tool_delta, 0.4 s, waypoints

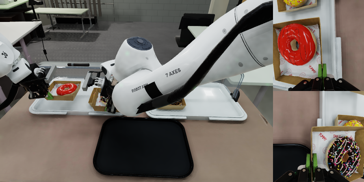R -110 454 534, -37 89 27, 2 -28 96, 4. L -379 453 607, 28 92 27, -1 29 -96, 3. Camera 546, 1 57 82, 100 -1 0

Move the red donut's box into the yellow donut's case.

R616562569500500500496 L379550447500500501497
